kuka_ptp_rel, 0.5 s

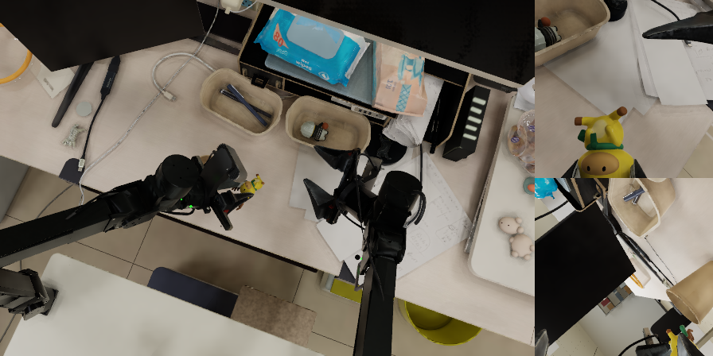R joints 1 95 65 -9 -54 90, 416 -150 181, 42 82 -39, -66 -2 -75, 77. L joints -40 95 63 -2 14 -12, 337 -38 147, 44 -70 -57, -67 -68 31, 30. Camera 174 -139 1044, 22 7 -97, 33 -94 0

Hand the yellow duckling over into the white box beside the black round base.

R: PTP_REL {A1 -0.15, A2 -4.18, A3 -17.84, A4 37.99, A5 -0.75, A6 37.63}
R: GRIP(77.8)
L: PTP_REL {A1 8.83, A2 -2.17, A3 -6.10, A4 22.29, A5 22.97, A6 -30.12}
L: GRIP(0.0)
